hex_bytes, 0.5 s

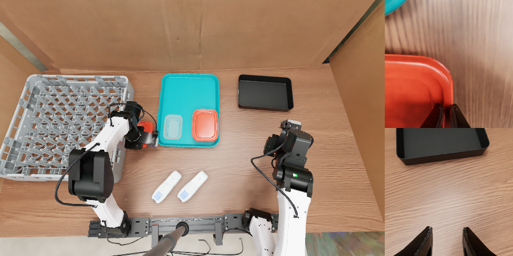R 300 710 242, 20 70 69, 97 -2 -26, 21. L -250 902 279, -1 100 -7, -8 -7 -99, 8. Camera 945, -1 93 37, 100 1 0

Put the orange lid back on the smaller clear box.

800800800800800800C35AAE6C66EF7E87FB7CDF3C
